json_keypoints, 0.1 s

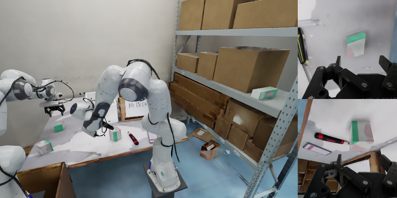R 354 -104 159, 38 -54 -75, 81 58 -1, 88. L 699 322 138, 0 0 -100, 8 100 0, 88. Camera -607 -98 808, 86 -29 -41, -32 -95 0
{"right": {"points": [308.9, -39.5, 249.7, 309.8, -135.6, 159.7, 398.1, -72.7, 158.7]}, "left": {"points": [699.1, 321.3, 257.8, 703.5, 375.5, 137.9, 695.1, 267.6, 137.7]}}

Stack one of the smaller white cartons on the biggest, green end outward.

{"right": {"points": [317.6, -17.4, 260.9, 314.7, -110.9, 168.2, 405.3, -51.3, 168.6]}, "left": {"points": [699.1, 321.4, 257.8, 703.4, 375.6, 137.9, 695.1, 267.5, 137.7]}}
